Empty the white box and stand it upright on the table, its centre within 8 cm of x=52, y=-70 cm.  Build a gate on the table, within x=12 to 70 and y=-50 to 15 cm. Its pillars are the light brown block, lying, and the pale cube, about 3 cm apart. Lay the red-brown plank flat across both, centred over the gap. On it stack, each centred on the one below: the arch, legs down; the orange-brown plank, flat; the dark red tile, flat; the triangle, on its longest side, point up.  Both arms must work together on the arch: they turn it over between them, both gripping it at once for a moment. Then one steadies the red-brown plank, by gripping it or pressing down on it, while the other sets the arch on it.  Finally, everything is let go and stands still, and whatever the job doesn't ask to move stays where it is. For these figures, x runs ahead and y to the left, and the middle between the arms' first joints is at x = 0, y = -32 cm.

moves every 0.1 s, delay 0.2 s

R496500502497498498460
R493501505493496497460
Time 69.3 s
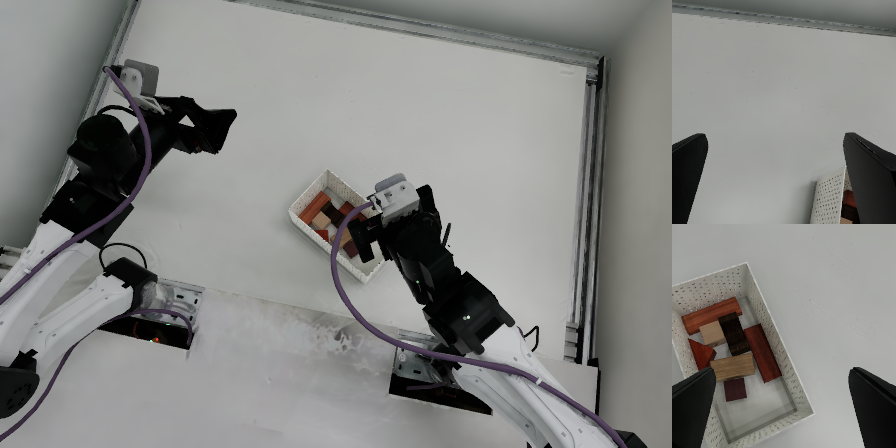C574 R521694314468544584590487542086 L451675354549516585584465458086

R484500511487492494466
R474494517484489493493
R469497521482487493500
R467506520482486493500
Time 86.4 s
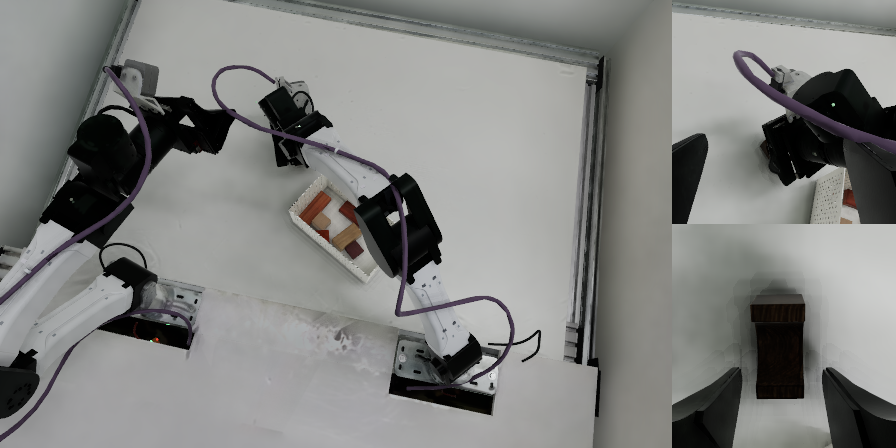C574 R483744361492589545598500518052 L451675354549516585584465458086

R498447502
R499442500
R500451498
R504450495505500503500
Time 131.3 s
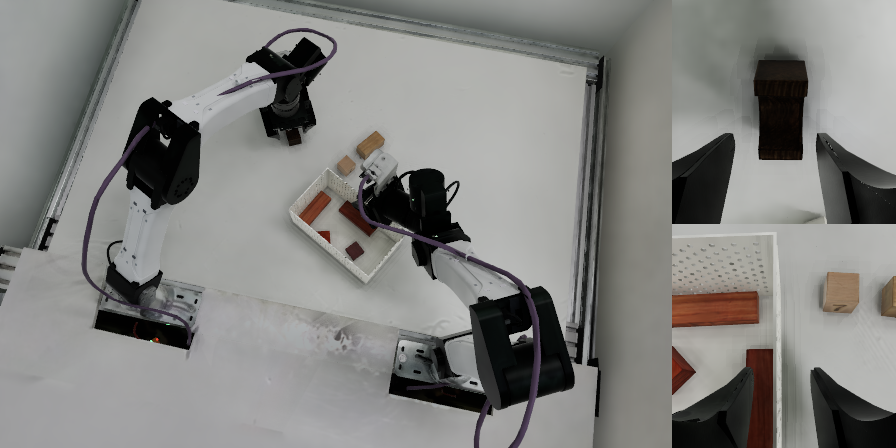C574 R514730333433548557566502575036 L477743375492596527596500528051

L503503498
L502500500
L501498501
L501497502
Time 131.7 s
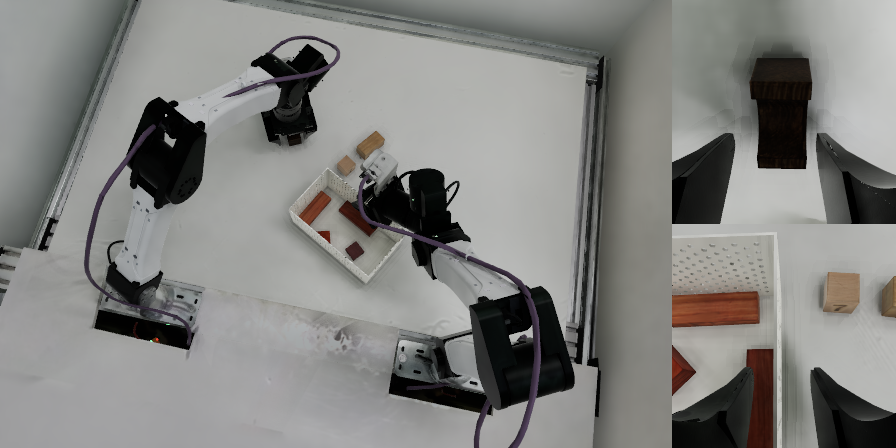C574 R514729333433548557566502575036 L477745373491596525596502526051

L501497501
L501497502
L501497502
L501497502
L501497502
L501497502
L501497502
L500498501
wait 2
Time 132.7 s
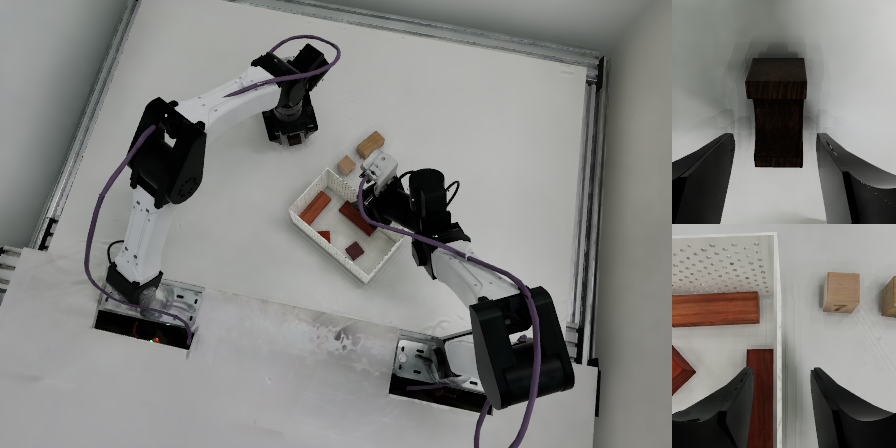C574 R514729333433548557566502575036 L478745374492596526597501526051

hold
R500500500500500500464 L499500499500500500462
R500500500500500500464 L499500499500500500462
R500500500500500500478 L499500499500500500473
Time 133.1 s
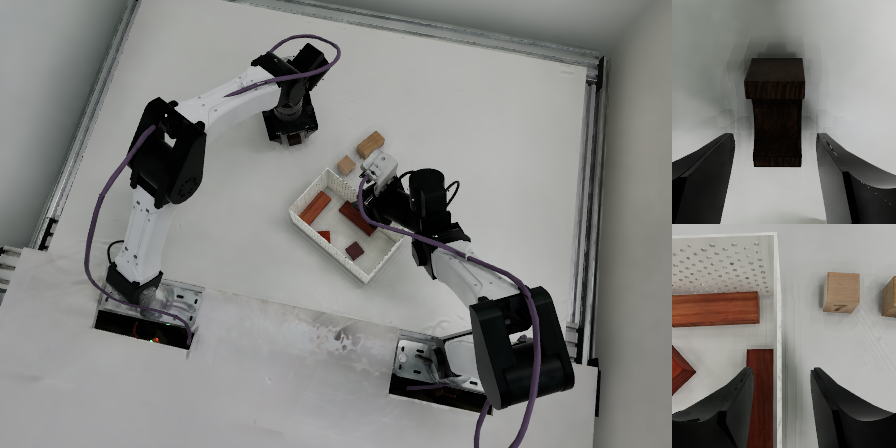C574 R514729333433548557566502575023 L478745374492596526597501526040

L499500499500500500485
L499500499500500500485
L499500499500500500485
hold
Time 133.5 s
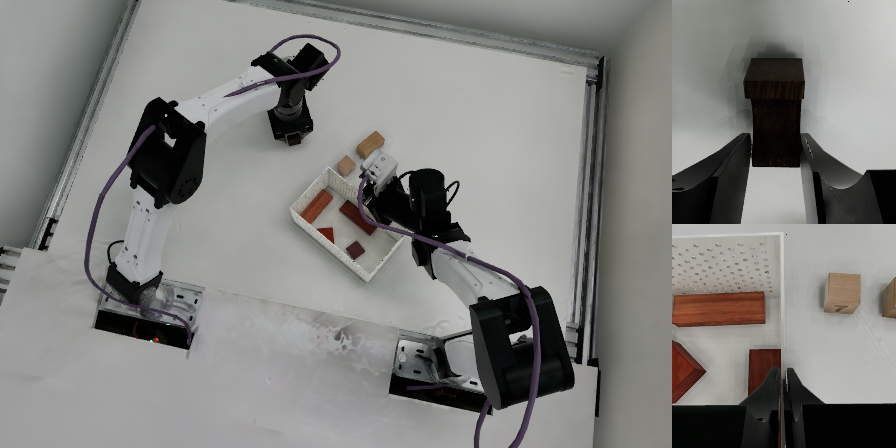C574 R514729333433548557565502576002 L478745374492596526597501526029

hold
L499488498
L498477496
R500497500 L498466495
R500494500 L499457495
R500492500 L502452498
R501490500 L504452500503500497490
R501489500 L504457499503500497490
R501488501 L503465498502500498490
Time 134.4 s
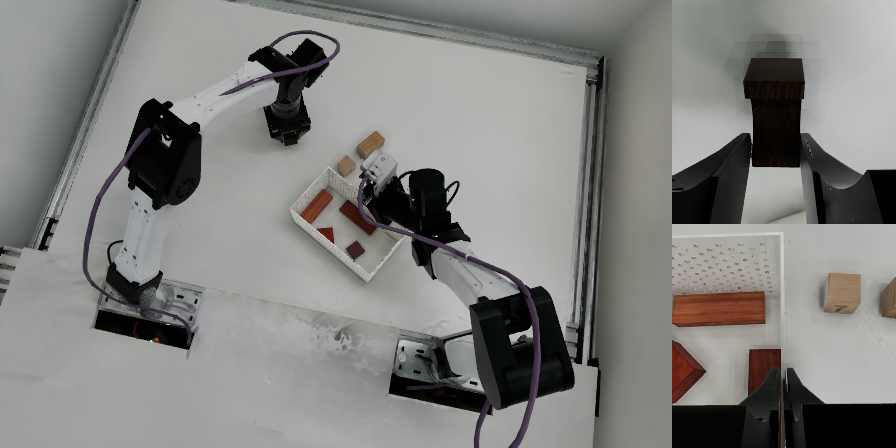C574 R514729333433548557565502576002 L476739372490597523596504526029

R500485502 L503472498
R499483503 L504475499502500498490
R499480503 L505476500503500498490
R499477504 L505476501503500497490
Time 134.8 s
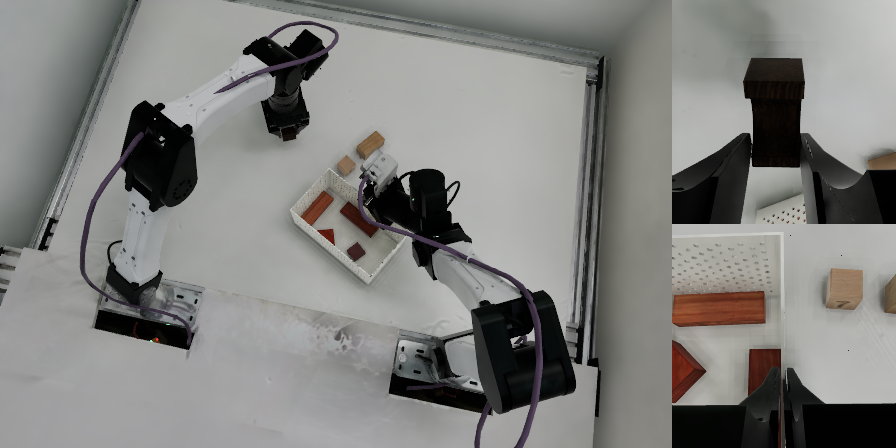C574 R514729332433549556565503576002 L476734371490597523596504526029

R499475505 L506477501504500497490
R498475507504500501499 L505478502504500497490
R498476508505500501499 L506478502504500497490
R497476510506500502499 L506478502504500497490
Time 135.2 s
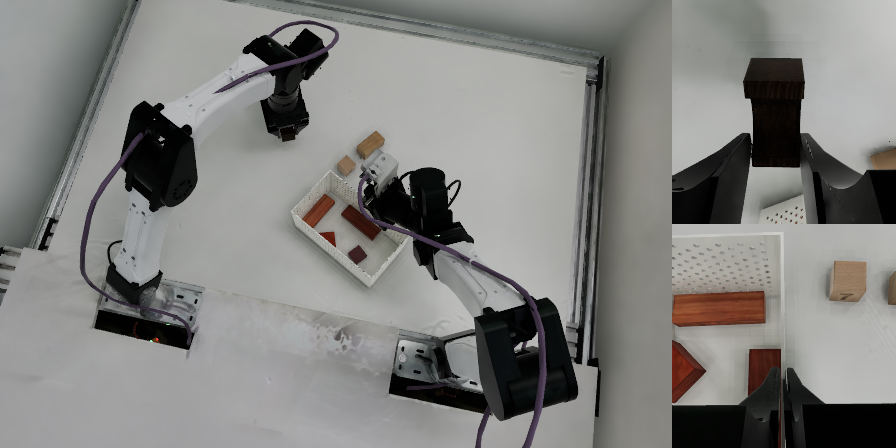C574 R515729330434552554566505575002 L476733371489597522597505526029

R497477510506500502499 L506479503504500497490
R497477510507500502499 L506479503504500497490
R497477510507500502499 L505481503504499497490
R497478510507500502499 L503486502503499498490
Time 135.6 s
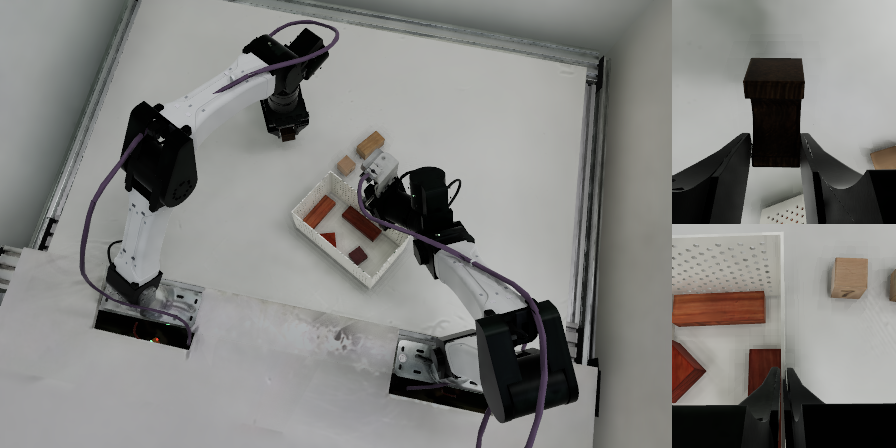C574 R515728330434553554566506575002 L476732371490597523597504525029

R498483509506500502499 L501495501
R499491505503500501499
R499498502 L499505500
L499505500
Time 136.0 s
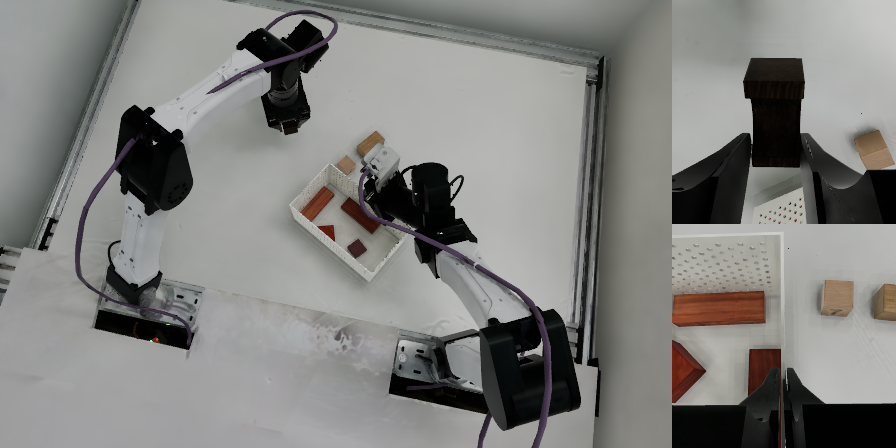C574 R514723332434549557566502575002 L477726371493596526597500525029

L499505500
L499505501
L499505501
L499505500
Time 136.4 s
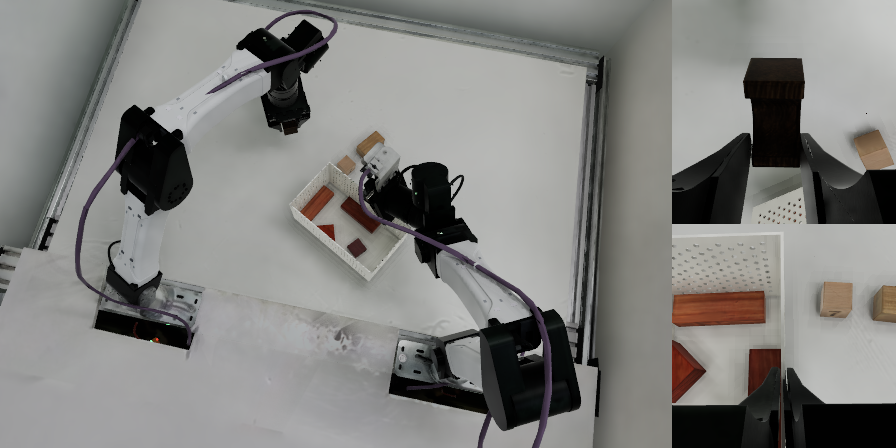C574 R514723332434549557566502575002 L477726371493596526597500526029

L499505500
L499505500
L499505500
L499505500
L500505500
L500505500
L500505500
L500504500
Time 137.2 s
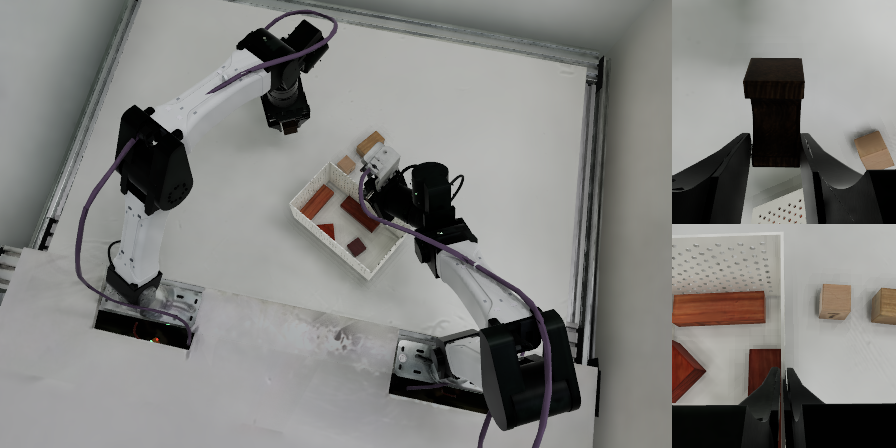C574 R514723333434548557566502575002 L477726371492596526597501526029

L500502500
hold
hold
hold
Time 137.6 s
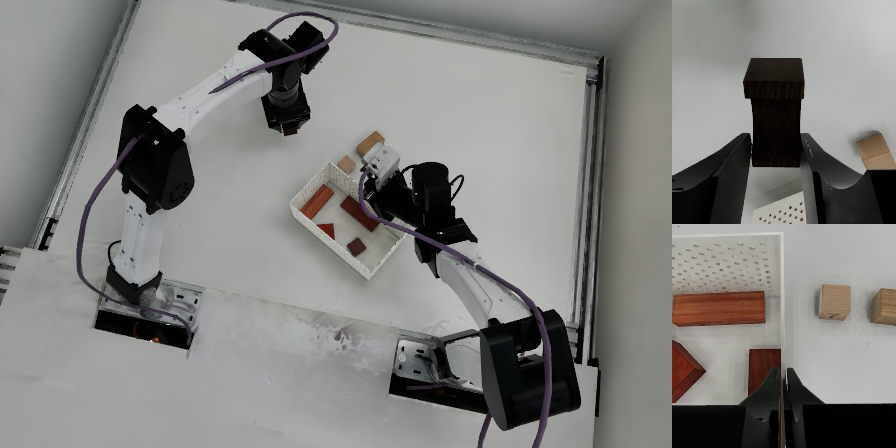C574 R514723333433548557566502575002 L477727371492596526597501526029

R496498501501499499499 L492500498
R493496503503499498499 L485500497
R487492507505498495499 L470499493
R482490509507497493499 L460490493
R481489511508497492499 L456479497504501496490
R481490512510498490499 L454474502506501494490
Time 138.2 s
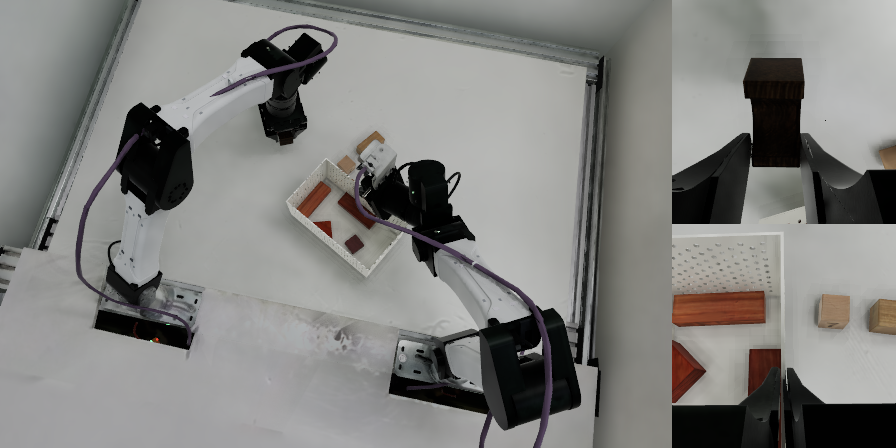C574 R510720335433547558564498577002 L471734366487597520596507526029

R481491512511498488499 L456477502506502494490
R480491513512498487499 L456484497504502495490
R487493511510499489499 L469487498503503496490
R487493513510500489499 L470488497503503496490
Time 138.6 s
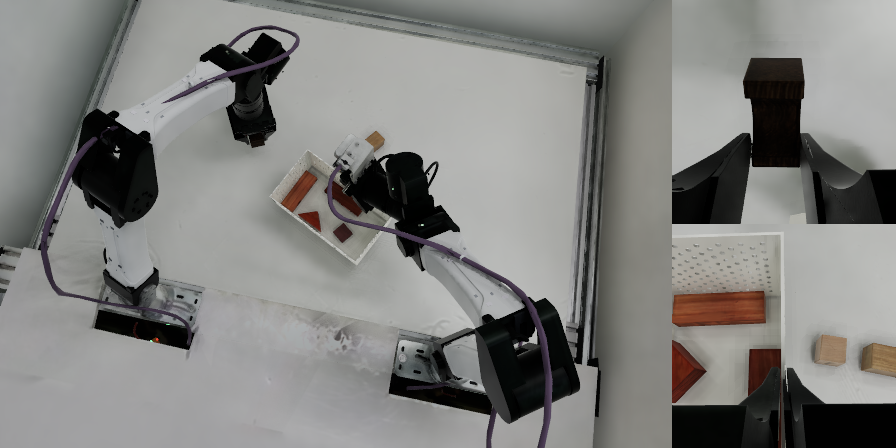C574 R502715338433545559560486579002 L456730365488597523596505528029

R486493515512499488499 L468488497503504496490
R479490517514498486499 L459489493502503496490
R484492513512498488499 L466487496502502496490
R485491514513499488499 L467487497503503496490
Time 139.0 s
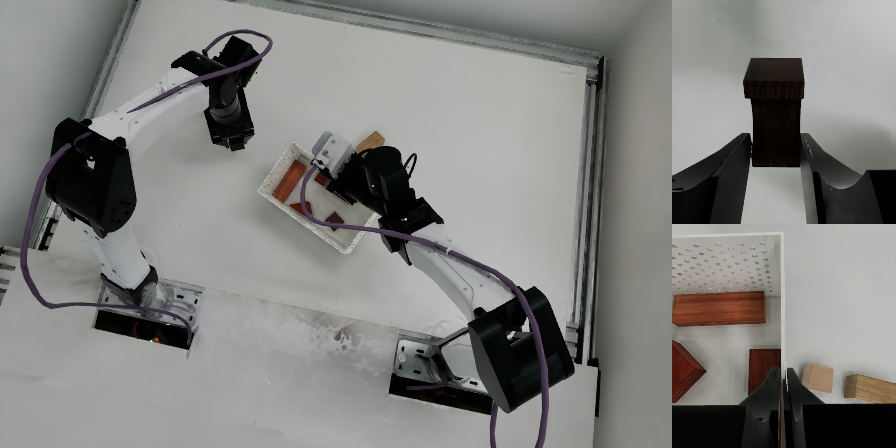C574 R497713342435545561557476578002 L447730364488597523596505527029

R486492515514499488499 L467489495503504496490
R480491517516499487499 L459492491502504496490
R484491514514499490499 L466491494502503496490
R484489515515499490499 L467490496503503496490
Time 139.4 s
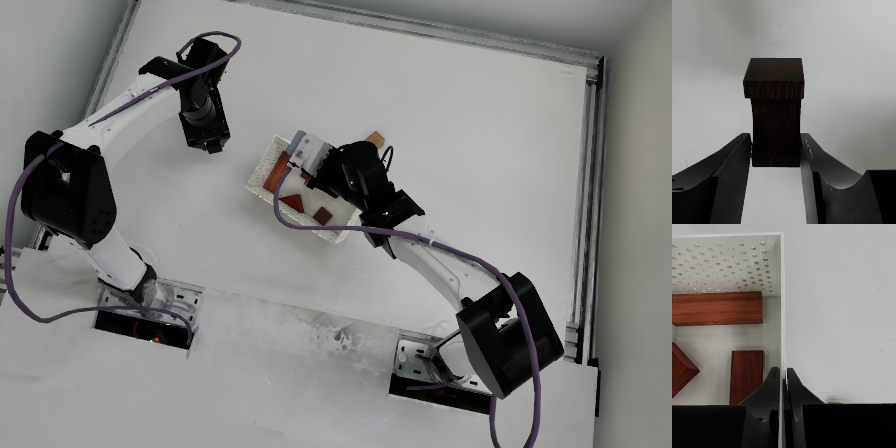C574 R489711346437545563551462577002 L434729361489597523596505528029

R484486518517499491499 L468491495503505496490
R480485521519498490499 L461493492502505497490
R483486517517499492499 L468492494502504497490
R482487516518498492499 L468491495503504497490
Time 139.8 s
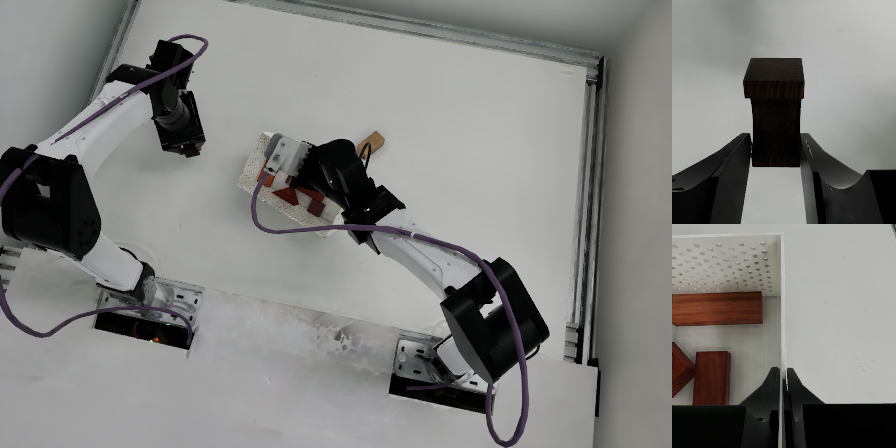C574 R483710349438543566544450575002 L422729359489597522596504529029

R479487518519498491499 L467492494503505497490
R474486522521498490499 L461493491503504497490
R468487525525497489499 L456493491503504497490
R465487526528496488499 L459493492503505497490
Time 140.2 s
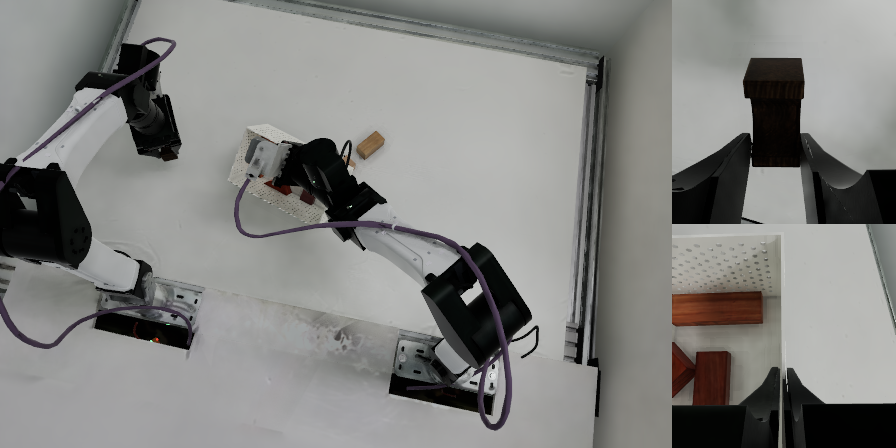C574 R476710353438540567537439570002 L410728357490597522595504529029

R475486521524498490499 L474494495503506497490
R476486521526498490499 L486494497503506498490
R474485522528497490499 L495494499504506498490
R471486525533496489499 L498494500504505497490
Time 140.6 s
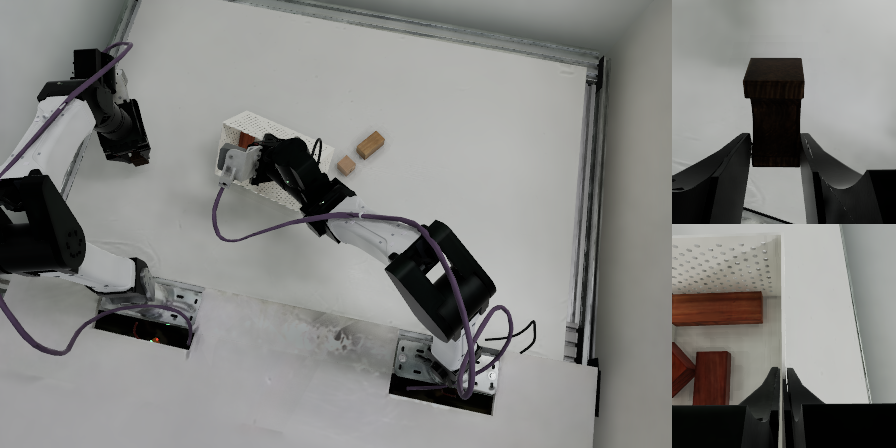C574 R466713358437535569526425561002 L398728354489597522595504530029

R470491523534496489499 L500494500504504497490
R478495517534496489499 L500494501504503497490
R484498513534496489499 L500494501504502497490
R490502509531497489499 L500494501504502497490
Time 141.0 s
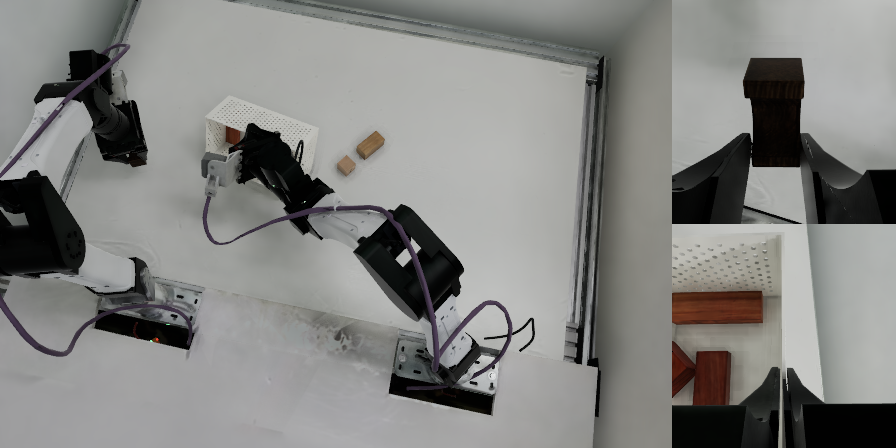C574 R457715364435525572516412545002 L398728354490597522596504527029

R494504506528497490499 L500494500503501497490
R496506504523498491499 L500494501503501498490
R497505502519499492499 L501496501
R497505501516499493499
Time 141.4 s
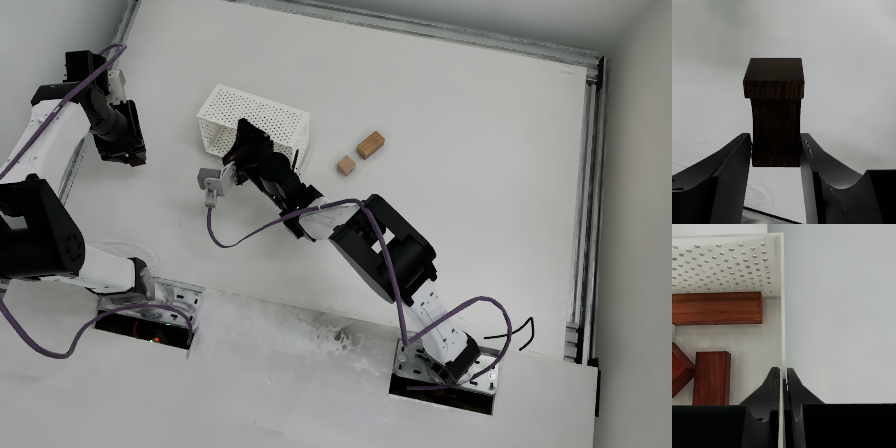C574 R453718368432509573507402519002 L398727354492597525596501526029

R498505501515499494499
R497505501515498494499
R498505501514498494499
R499504501513498495499
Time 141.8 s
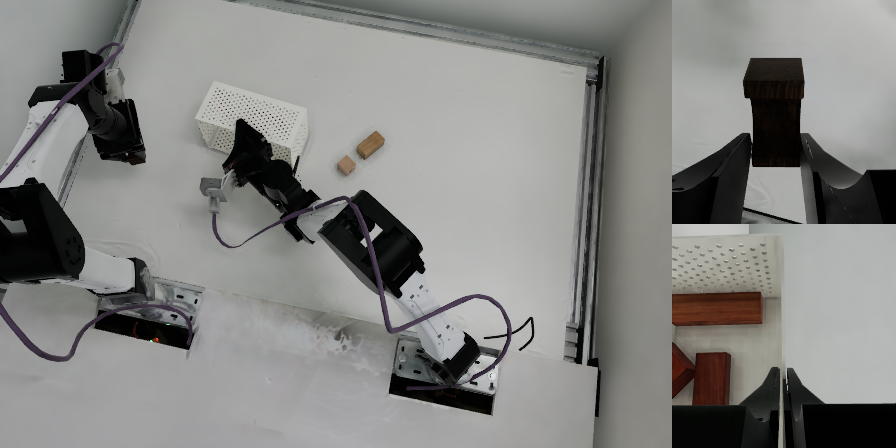C574 R451720368431503572502400506002 L399726355493596526597500525029

R499504501512499494499
R500504500509499495499
R502505500506500495499
R503505499504501495499
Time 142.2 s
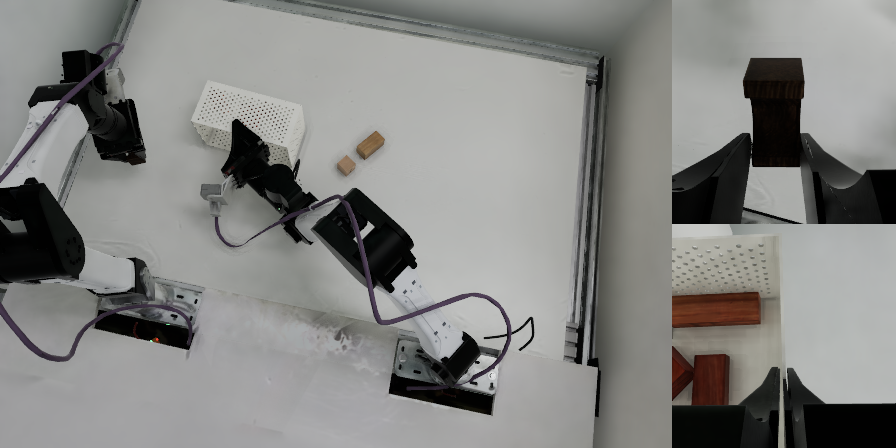C574 R449720368428497570501400496002 L399726355493596526597500525029

R504505500503501496499
R504505500503502496499
R504505500502502496499
R505505501501502497499
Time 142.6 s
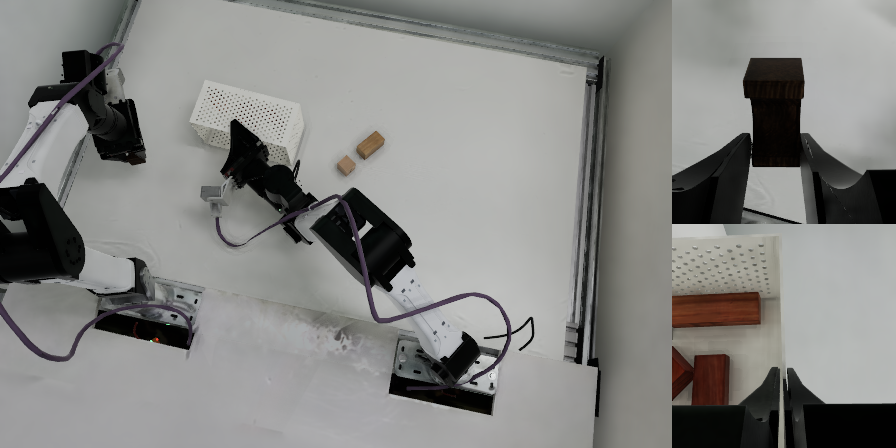C574 R449720368428496569499400494002 L399726355493596526597500525029

R504505501
R504505501
R503505500
R503505500
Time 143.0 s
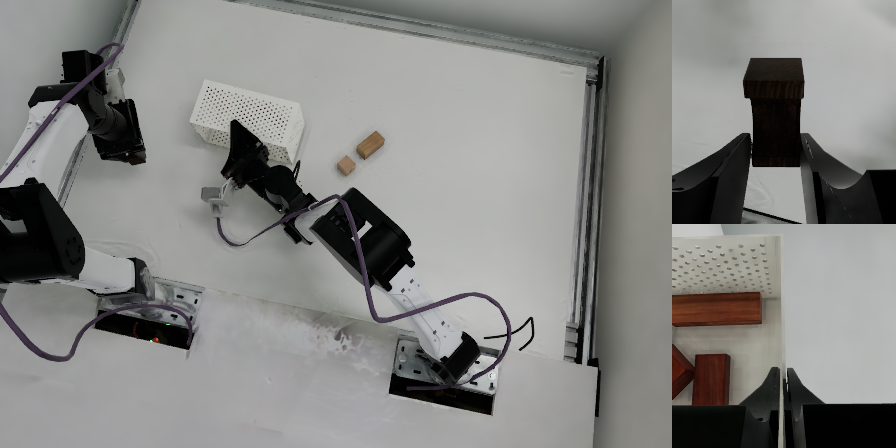C574 R449720368428496569498400492002 L399726355493596526597500525029

R503505500
R503505500
R503505500
R503505500500501499499
R503504500502501498499
R502504500506501497499
R501504500509501496499
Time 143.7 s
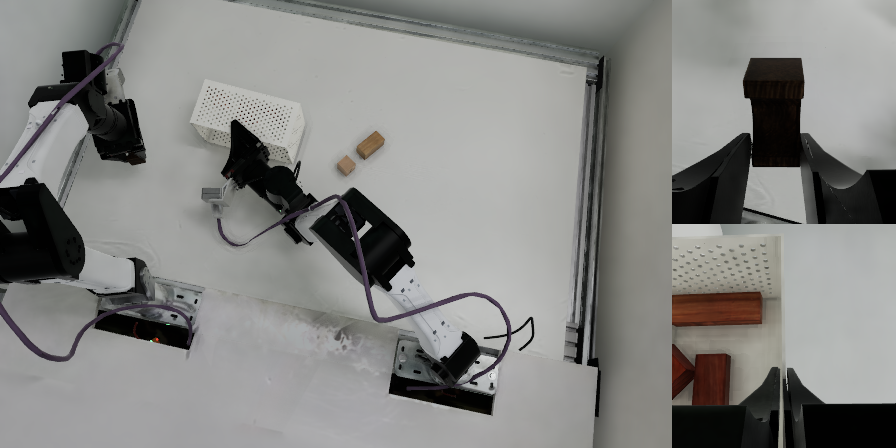C574 R449720368428496569497400491002 L399726355493596526597500525029

R501504501512500496499
R500504501514500495499
R499504502514500495499
R498505504514500494499
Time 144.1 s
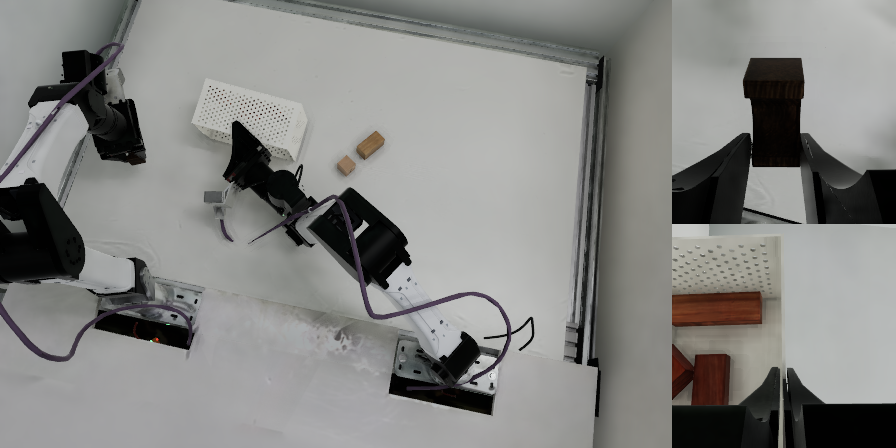C574 R450720367429490569494402479002 L399726355493596526597500525029

R498504505511499495499
R498504505508499496499
R497503505504499497499
R496503505
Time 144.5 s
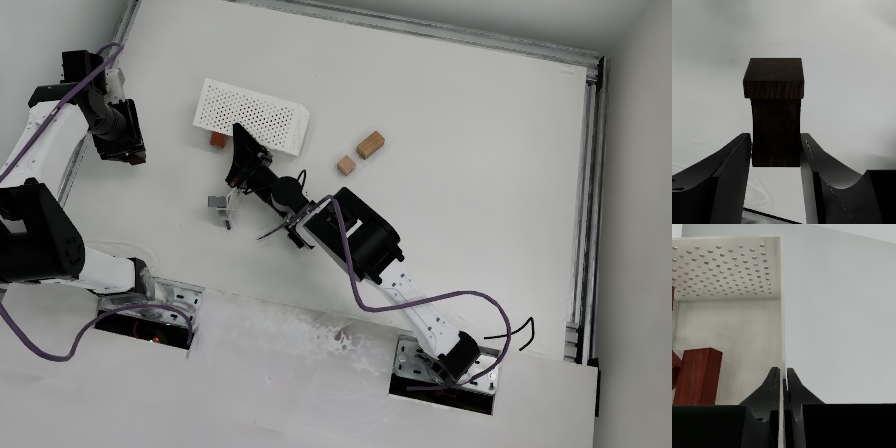C574 R450720367429484568489407466002 L399726355493596526597500525029

R495502505
R495502505
R495502505
R495502504
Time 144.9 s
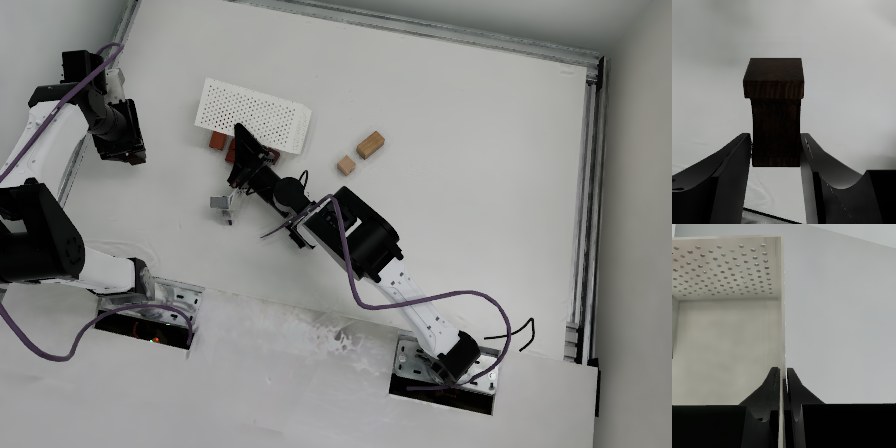C574 R451720367429483568488407464002 L399726355493596526597500525029

R496501504
R496501504
R500497512
R503493521497499501499
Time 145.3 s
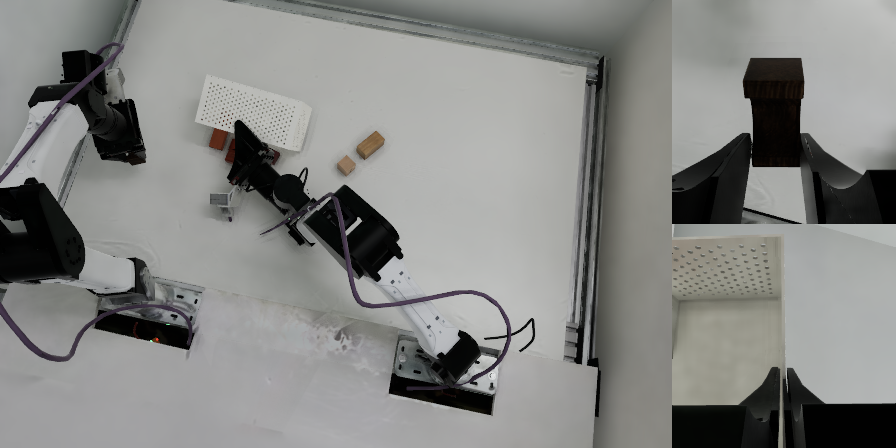C574 R451720369429483568488408464002 L399726355493596526597500525029

R507488530496499501499
R509483536496500502499
R515474534493502503499
R519465531491503504499
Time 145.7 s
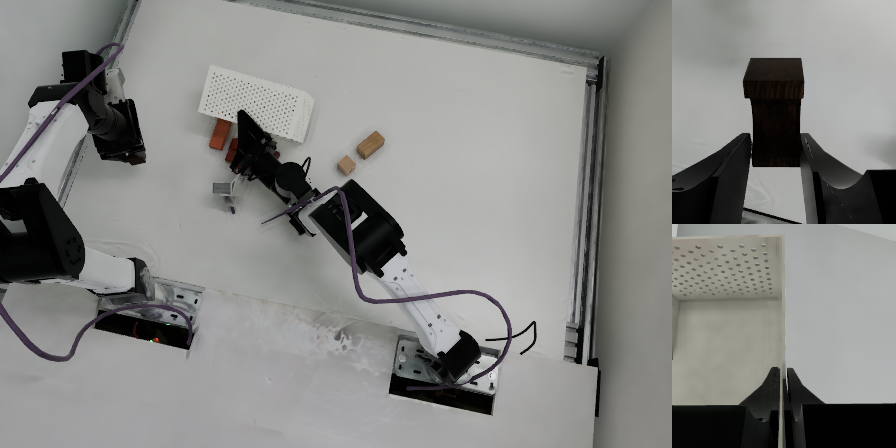C574 R453720376429485569487407467002 L399726355493596526597500525029

R529454526486506507499
R539443526482510508499
R546442521482512511499
R549445515484513512499
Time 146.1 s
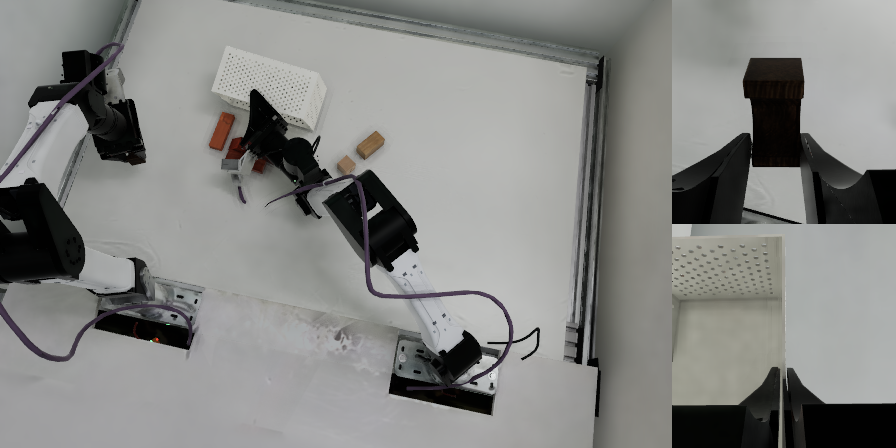C574 R461717388434496575486403482002 L399726355493596526597500525029

R542457508487512512499
R541474502486511511499
R542481499485510511499
R542481497487510511499
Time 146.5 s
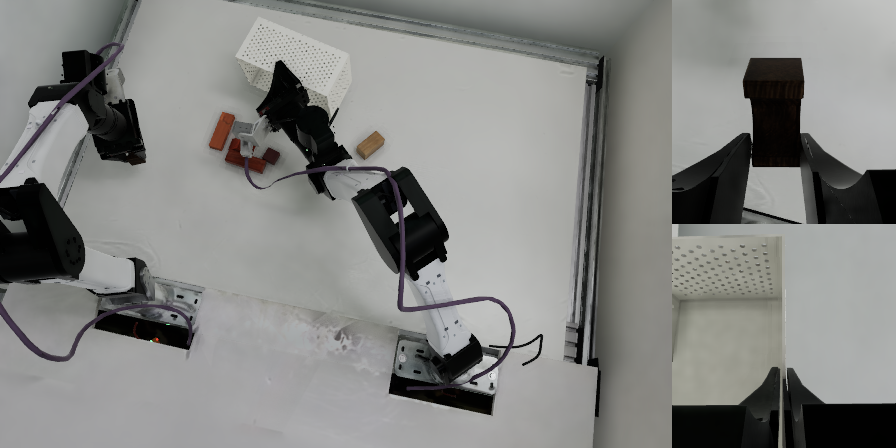C574 R475706394444502583493400498002 L399726355493596526597500525029

R546471497489510513499
R547462496492511514499
R548460494492510515499
R536463493495508512499
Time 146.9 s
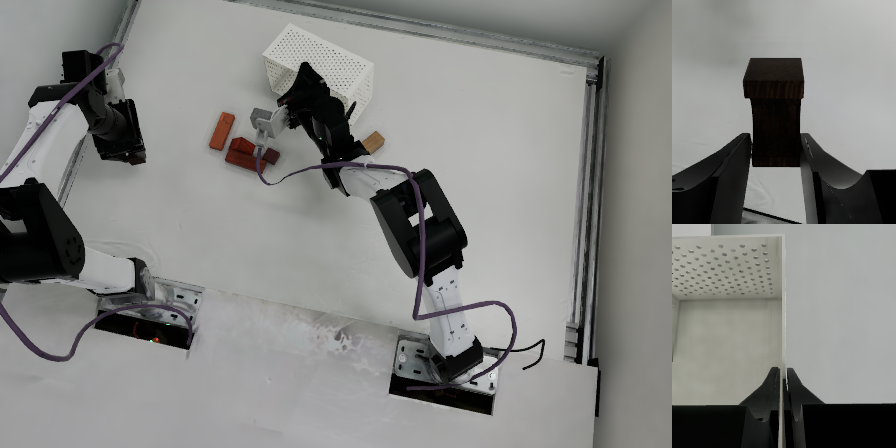C574 R489708395453514587499401516002 L399726355493596526597500525029

R536467492495507512499
R537472491494507512499
R542475489492508513499
R536474490494507512499
